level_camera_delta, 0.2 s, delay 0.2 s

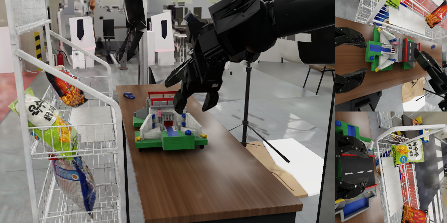R -2 248 1142, -76 65 -7, -4 6 100, 55. L 66 276 929, -13 76 63, 98 0 20, 56. Camera 438, 0 29 96, 100 0 0

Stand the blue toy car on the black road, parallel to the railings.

R482505553500512498501 L500500500500500500499
